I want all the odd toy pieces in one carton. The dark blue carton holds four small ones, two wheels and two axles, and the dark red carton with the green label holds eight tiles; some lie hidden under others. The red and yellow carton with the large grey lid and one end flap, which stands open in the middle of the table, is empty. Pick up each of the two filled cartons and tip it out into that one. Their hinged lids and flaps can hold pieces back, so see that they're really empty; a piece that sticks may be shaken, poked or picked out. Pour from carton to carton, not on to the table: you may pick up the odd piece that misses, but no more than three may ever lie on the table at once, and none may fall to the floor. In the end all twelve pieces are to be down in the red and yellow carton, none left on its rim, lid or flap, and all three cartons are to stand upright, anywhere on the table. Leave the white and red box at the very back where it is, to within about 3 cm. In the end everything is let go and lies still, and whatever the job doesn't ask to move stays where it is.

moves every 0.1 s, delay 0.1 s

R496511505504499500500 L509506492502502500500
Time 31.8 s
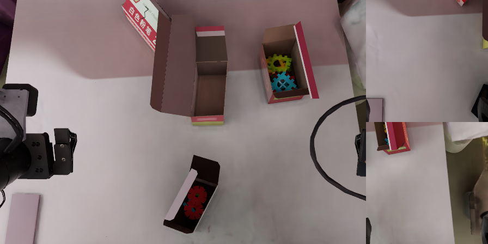C574 R565644277500589545600503494098 L428642282502588547600500496099

R492522510508498500500 L517512484503505499500
R487531514512498500500 L525515477506507499500
R485527521517497499500 L529510476510507498500
R485523527521498499500 L530509478512507497500
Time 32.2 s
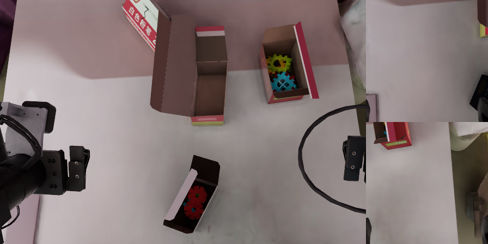C574 R561656277499588547600503497098 L434649274506588547599499489099

R491511526519499499500 L521504488510504497500
R491511528520499500500 L520506490509504497500
R491512529521499500500 L523509489510504497500
R486522528521498500500 L528515482510506497500
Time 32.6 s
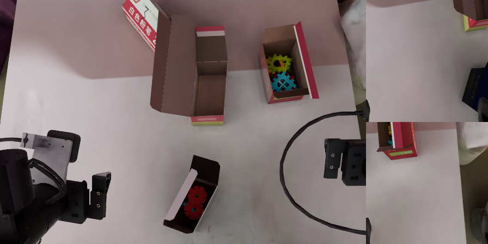C574 R558666281498582558600503500098 L443654267512585551598498480099

R489512524518499500500 L520506487509503498500
R490508527520499500500 L518504489510501497500
R491508530522500500500 L520507489509501497500
R487517529523499500500 L526516483509503497500
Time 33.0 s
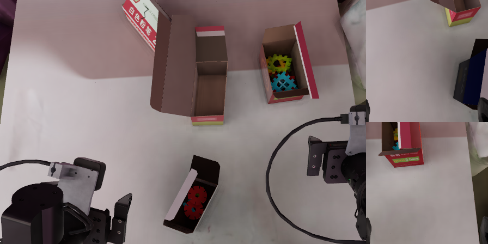C574 R554677286496575567600503503098 L451659260518581555596498471099

R490509525519499500500 L517509489508500497500
R491505528521499500500 L515507491509498496500
R491505532523499500500 L516508492510497495500
R487518531522499500500 L524515485510501495500
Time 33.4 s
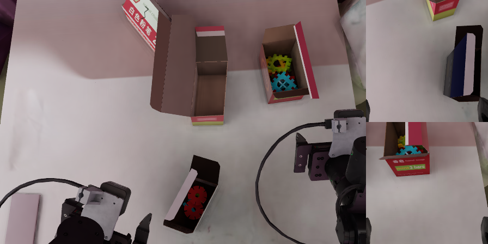C574 R551685290494567574600503505098 L458663254524578557593499463099

R490511524518499500500 L515508491508497495500
R491504528521500500500 L512508494509494494500
R491499532524500501500 L513510495510493493500
R489507531523499501500 L518515489509497494500
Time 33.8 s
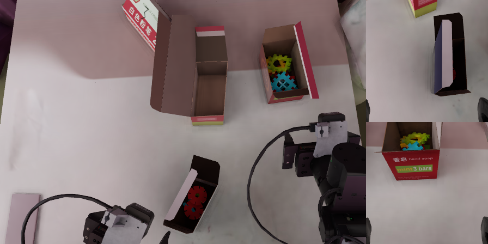C574 R547697295493558581600501508098 L466671246530575559588501453099

R491504526521499501500 L514510494508495493500
R493492527522499501500 L510507499508493492500
R494484527523499501500 L508507502507493493500
R494485523520499501500 L508508500507496494500
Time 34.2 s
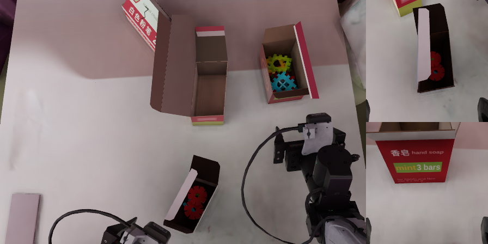C574 R545706299491552585600501510098 L470676242534572561587501450099

R494488518517499501500 L507505501506496495500
R495488514514499501500 L506504501505497495500
R496488511512500501500 L504501503504496496500
R496490509510500501500 L503502503504497496500
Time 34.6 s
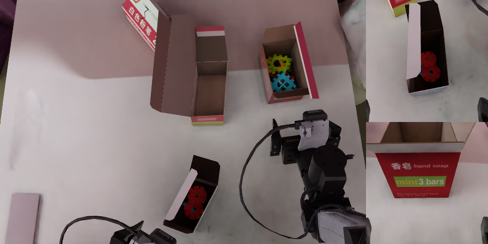C574 R544707304490543590599500511098 L472679241536569563587501450099

R496492509509500501500 L503502503504498497500
R497496509508500501500 L503505503504499497500
R497496509508500501500 L502504503504499497500
R497493508508499501500 L502501503504499497500
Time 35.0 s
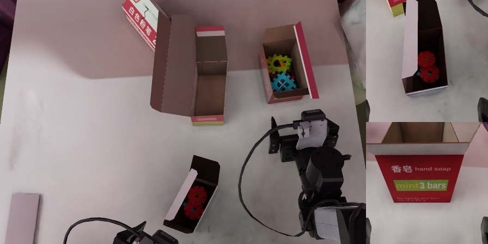C574 R543708305490539591599499511098 L473682241536568564587501450099

R497488508508500501500 L502497503503498497500
R497486507507500501500 L501495504503498497500
R498488506506500501500 L500495504503498497500
R498490505505500501500 L500496504503498498500
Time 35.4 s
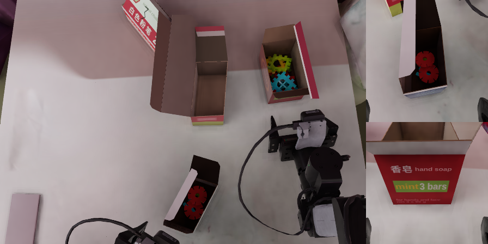C574 R543709306490537592599499511098 L474683241537567564586501450099

R498490505505500501500 L500496504503498498500
R498491505504500501500 L500496504503498498500
R498492505504500501500 L500496503503498498500
R498492505504500501500 L500496503503498498500
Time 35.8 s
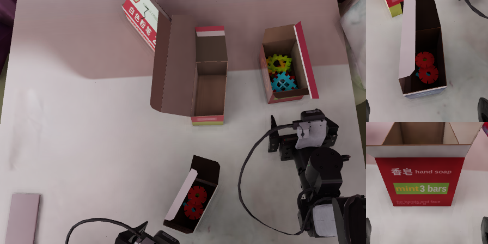C574 R543708306490536593599499511098 L474682241537567565586501450099

R498492505504500501500 L500497503502498498500
R498492505504500501500 L499498503
R498492505504500501500 L499498503
R498494504503500501500 L499498502
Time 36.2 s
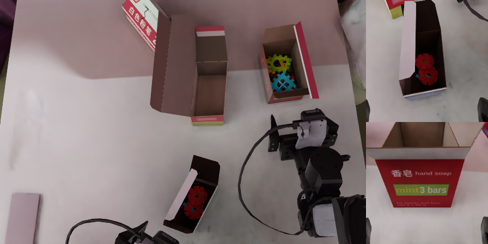C574 R543707307490535593599499511098 L474682241537566565587501450099

R499496502 L499498502
L499498502
L499498503
L499498503
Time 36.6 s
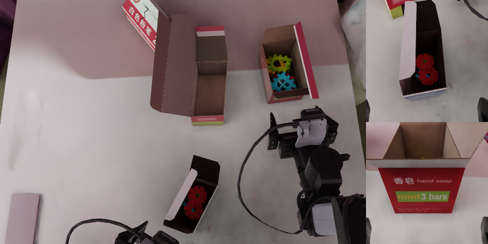C574 R543706307490533594599500511098 L474682241537566565587500450099

L499498502
L499498502
L499498502
L499498503
L499498502
L499498502
L499498502
L499498502
L501508504503499499500
L504518507504498498500
L507529512506498497500
L511530515508499494500
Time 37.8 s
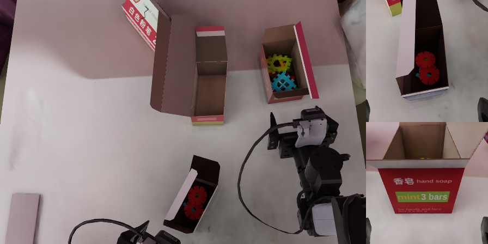C574 R543706307490533594599500511098 L474689242536566567587503451099

L515528519509499492500
L519526520510500490500
L521519519509501490500
L522515516509502490500
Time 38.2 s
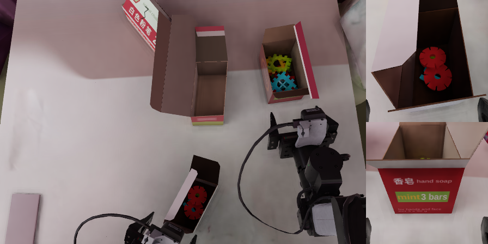C574 R543706307490533594599500511098 L474701247534561571588505453099

L522505512507503490500
L521500508505503491500
L518493505504503491495
L514492502502503492495
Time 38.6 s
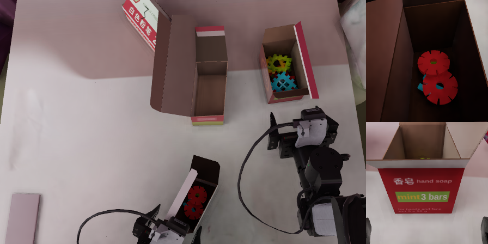C574 R543706307490533594599500511098 L478707251537555575588504453097

L509493500501502494490
L506495500500501496490
L505497500500501498490
L504498500500501498490
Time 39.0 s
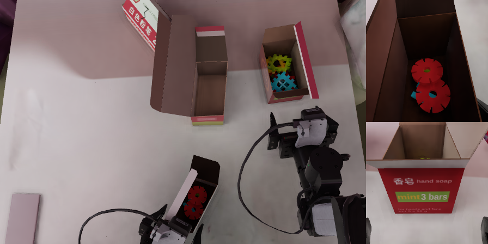C574 R543706307490533594599500511098 L479706251539553575588502453084

L504498500500501498490
L504498499500501498490
L503498499500501499490
L503499500500501499490
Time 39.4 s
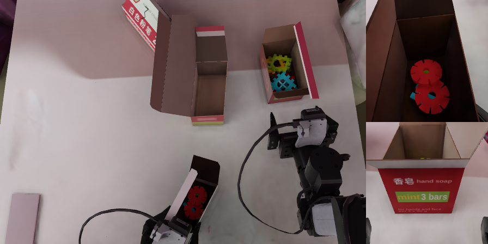C574 R543706307490533594599500511098 L479705251540552575588502453069

L502499500500501499490
L502499500500501499490
L503499499500501499495
L503499499500501499495
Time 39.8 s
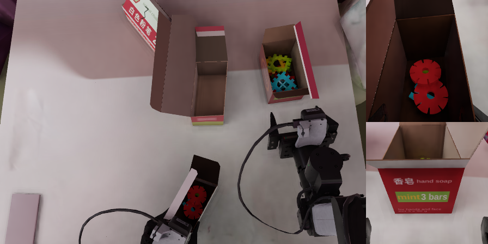C574 R543706307490533594599500511098 L479705251540552575588502453065

L503487501500501499495
L504475503500501499505
L508458508496496497500
L512446514491491495500
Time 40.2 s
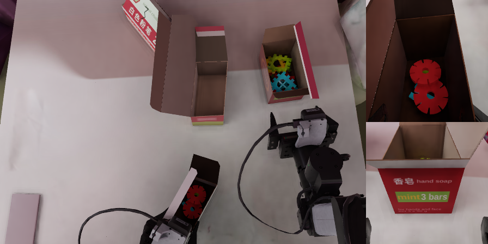C574 R543706307490533594599500511098 L479702251540552576588501453066

L513450517487487494500
L510463516483485494500
L509474514481484493500
L510475515480483491500
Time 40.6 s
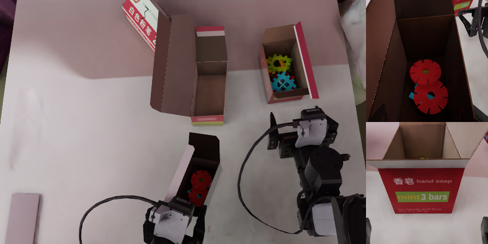C574 R543706307490533594599500511098 L484685258532557576594491467066

L512474516480482489500
L513474517480482488500
L514474518480482488500
L514476519480481489500
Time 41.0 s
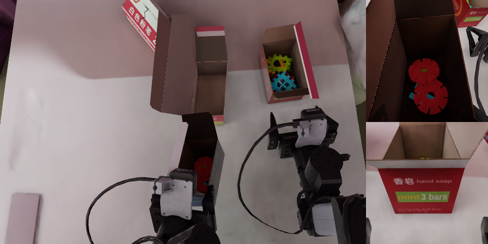C574 R543706307490533594599500511098 L488676266522569569597477492066

L515478520479481489500
L516479521479481489500
L516481522479481489500
L517482523479481489500
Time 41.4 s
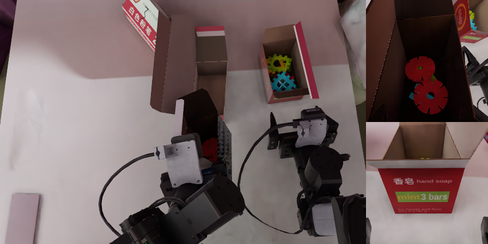C574 R543706307490533594599500511098 L494669275517577561594468513066

L518486524479482489500
L518488525479482490500
L511494514483487493500
L512497514483487493500
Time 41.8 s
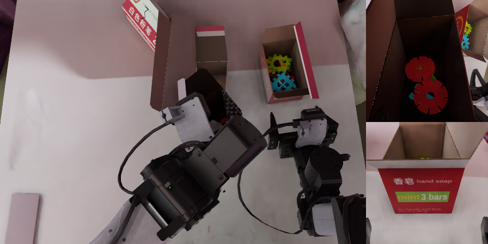C574 R543706307490533594599500511098 L501663287515585550584462539066

L513498516482486493500
L513497517486488493500
L514503519485488494500
L512507514484489495500
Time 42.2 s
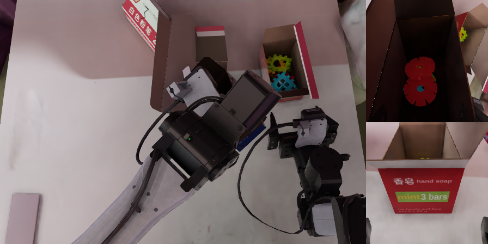C574 R543706307490533594599500511098 L506662294516589542577462552066

L514505518486489494500
L508507510488491496500
L504509504489493497500
L504507503490494497500
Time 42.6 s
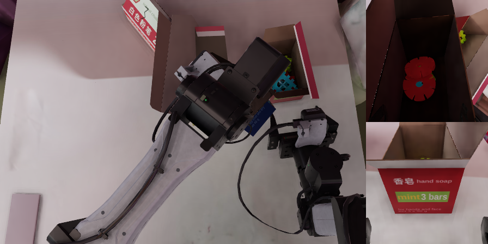C574 R543706307490533594599500511098 L510664301516593534568464564066

L505506505491494497500
L505508505492494497500
L503508503492495498500
L501506499493497498500
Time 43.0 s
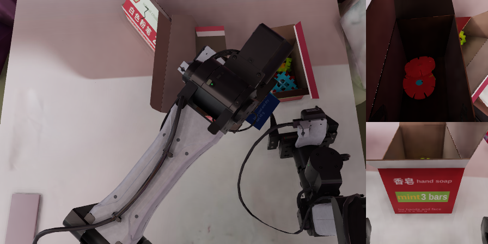C574 R543706307490533594599500511098 L512665304517594531564466568066

L502505501494497498500
L501506501494497498500
L503506503495497498500
L502507502495497499500
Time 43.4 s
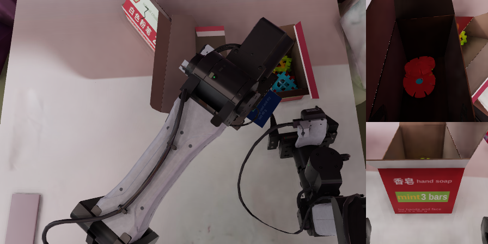C574 R543706307490533594599500511098 L513666305518594529562466571066

L501505500495498499500
L500503498496498499500
L499502497496499499500
L498502497497499500500
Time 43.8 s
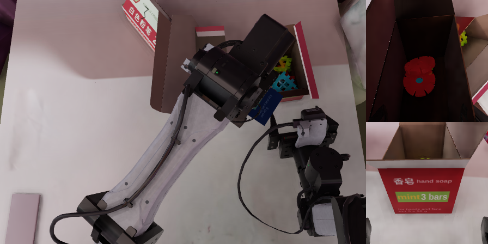C574 R543706307490533594599500511098 L514667306518594527561467572066

L499502497497499500500
L499502498497499500500
L499502498497499500500
L499502498
L499503498497499500500
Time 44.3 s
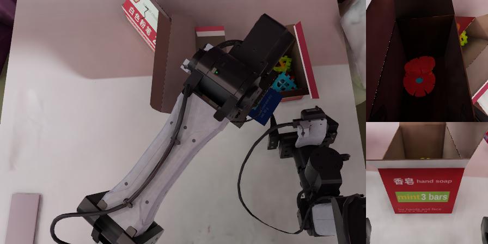C574 R543706307490533594599500511098 L514667306518595527561467573066

L499503498
L499503499
L499502499
L500502499
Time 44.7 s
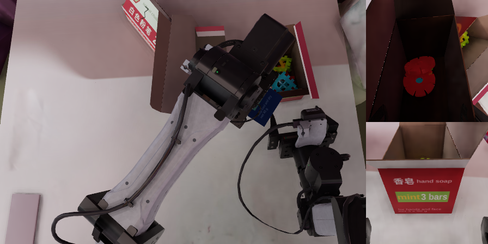C574 R543706307490533594599500511098 L514667305518595526560468573066

L500502499
L500502499
L500502499
L500502499
L500502499
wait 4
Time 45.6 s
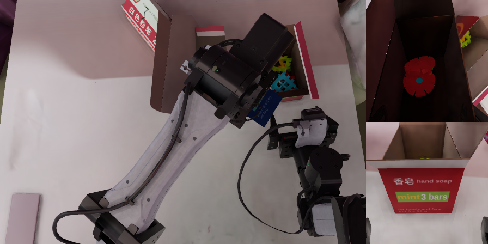C574 R543706307490533594599500511098 L514667305518595525560469574066

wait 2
L498499502498500496500
L496499503496500492500
L492500505493499485500
L490499505491499480500
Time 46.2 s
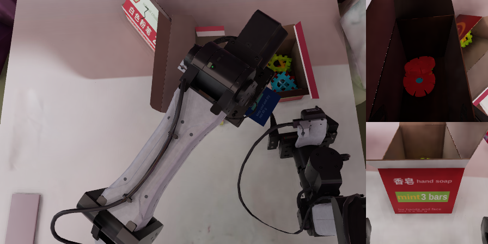C574 R543706307490533594599500511098 L512669306521596521558471576066

L492490505492499475500
L497480505495500471500
L499476504496501470500
L498478504495502470500
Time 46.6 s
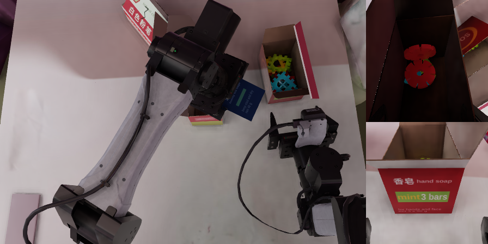C574 R543706307490533594599500511098 L506673308537592510547472584066

L499479503495502472500
L499479502496502475500
L500478500498503477500
L500476498498503479500
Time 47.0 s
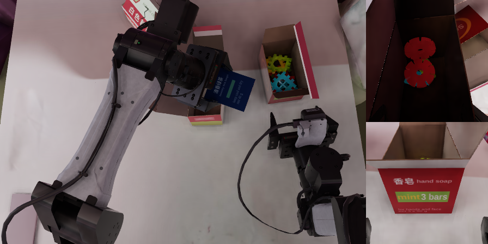C574 R543706307490533594599500511098 L502672312559581504535470589066

L500476498499503479500
L499476498498502480500
L498477497498502480500
L498476497498502480500
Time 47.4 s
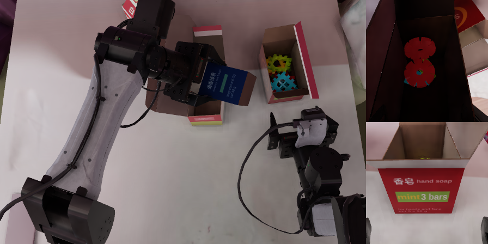C574 R543706307490533594599500511098 L500670313570572501530470591066

L498476497498502480500
L498475497498502480500
L498475497498502480500
L498475496498501480500
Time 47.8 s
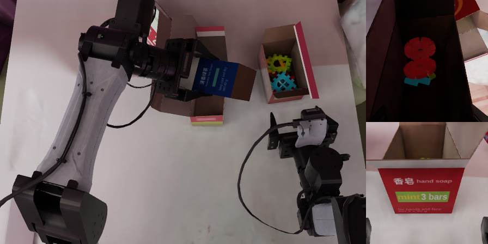C574 R543706307490533594599500511098 L498667314580560499523471593066

L499475496497501479500
L499473496497501479500
L499469497497501479500
L497468497497501479500
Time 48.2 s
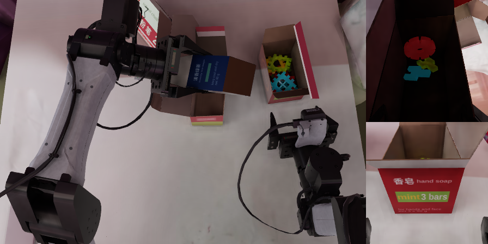C574 R543706307490533594599500511098 L496665315588547498517473595066

L496469496496501479500
L495471496496501479500
L495472496495501479500
L495471496496501478500
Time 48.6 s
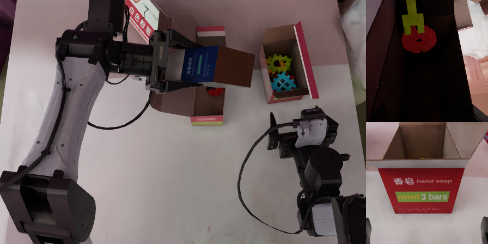C574 R543706307490533594599500511098 L493660317594533498510475596066

L495472496497502480500
L496471494499502483500
L499470494502502487500
L501475491503503490500
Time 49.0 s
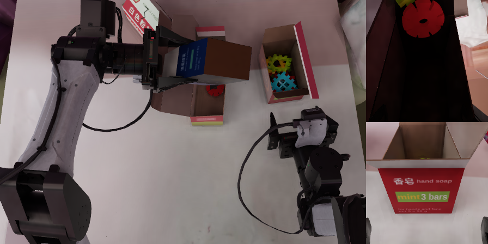C574 R543706307490533594599500511098 L491658318598520499505481598066

L502477491504503493500
L501477491504503494500
L501478491504503494500
L501478491504502494500
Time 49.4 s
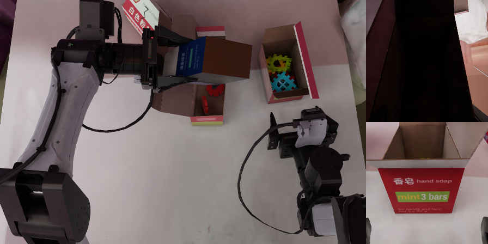C574 R543706307490533594599500511098 L491657318599517499505481598066

L501479491504502495500
L501480491504502495500
L501480491504503495500
L501480491504503495500
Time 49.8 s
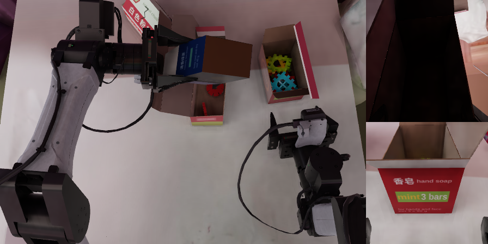C574 R543706307490533594599500511098 L491657319599516499504482598066

L501480491504503495500
L501480491504502495500
L501481491504502495500
L501481491504502495500
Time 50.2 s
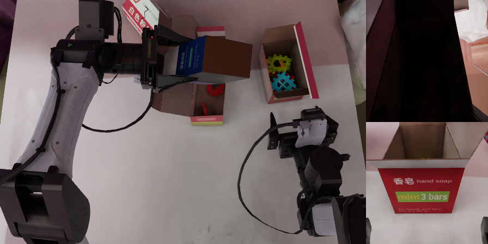C574 R543706307490533594599500511098 L491657318599516499504481598066

L501481491504502495500
L501481490504503495500
L501481490504503496500
L501480490504503496500
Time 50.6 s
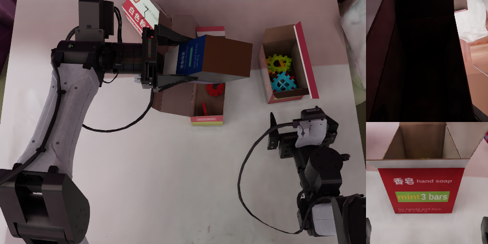C574 R543706307490533594599500511098 L491657319599516499504481598066

L501480491504502496500
L501482492504502495500
L501483492504502495500
L501483491504502496500
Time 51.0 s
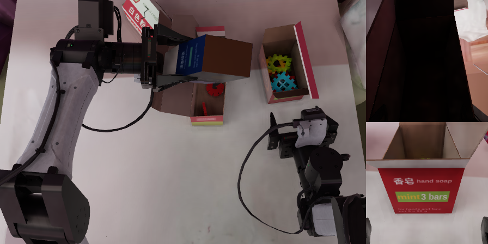C574 R543706307490533594599500511098 L491656319599516499504481598066

L501482490504503496500
L501482490504503496500
L501481490504503496500
L501482492504502495500
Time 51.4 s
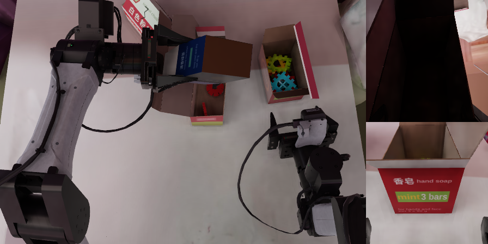C574 R543706307490533594599500511098 L491656318599516499505481598065

L501483492503502495500
L501484492503502495500
L501483491503502496500
L501482490503503496500
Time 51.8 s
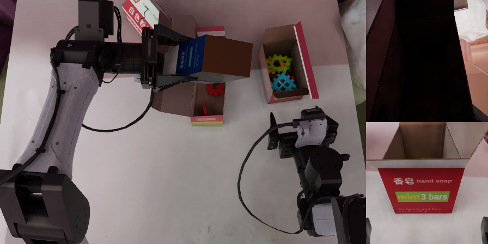C574 R543706307490533594599500511098 L491656319599516499504481598065

L501483490503503496500
L501482491504502496500
L501484492504502495500
L501485492503502495500
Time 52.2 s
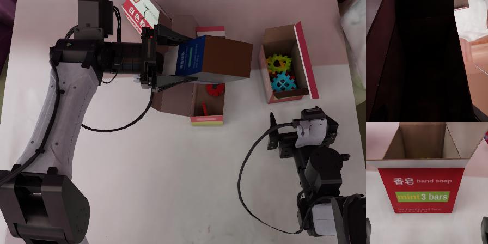C574 R543706307490533594599500511098 L491656318599516499504481598065

L501484491503502496500
L501482491504502496500
L501482491504503496500
L505485489506503501500
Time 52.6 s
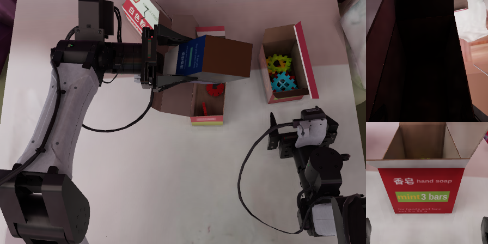C574 R543706307490533594599500511098 L491657319599516499504481598065

L509487488508504506500
L513494488509504512500
L515503487509504515500
L516515487507503518500
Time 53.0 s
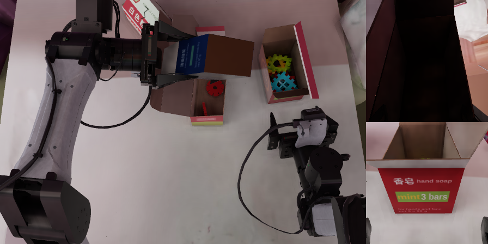C574 R543706307490533594599500511098 L492652317597523499507474596065

L514521488506503519500
L511519491507502519500
L510516493509503519500
L510515493509503519500
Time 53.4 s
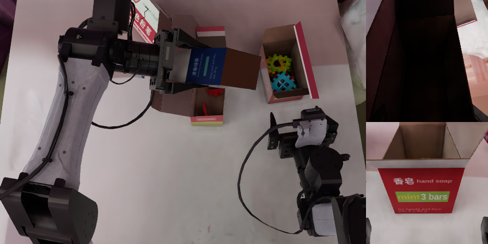C574 R543706307490533594599500511098 L497658315592540498515471594065

L511514493509503519500
L512513492509503519500
L513512492509502519500
L513509493510502519500
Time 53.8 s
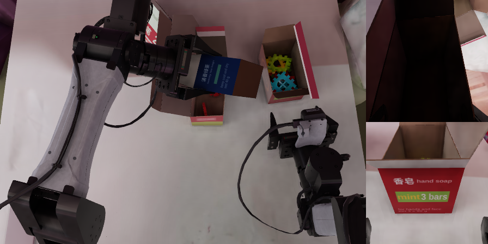C574 R543706307490533594599500511098 L501663313581559499525468591065

L511506494510502518500
L507501495509501514500
L505500496507501512500
L504501496506501511500
